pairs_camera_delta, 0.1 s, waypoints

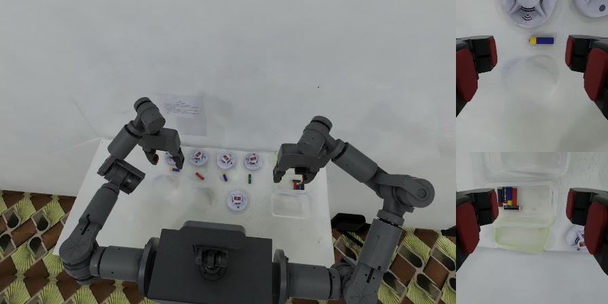R 279 116 1237, 0 44 90, -100 -4 2, 106. L -293 51 1356, 0 47 88, 97 20 -10, 106. Camera 1271, 1 -53 -85

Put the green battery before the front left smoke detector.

R: position x=+17 y=+8 z=-15 rotation rx=-0.5 ry=-0.4 rz=+0.2 grip=-1 | L: position x=+0 y=+0 z=+0 rotation rx=+0.2 ry=+0.3 rz=+0.1
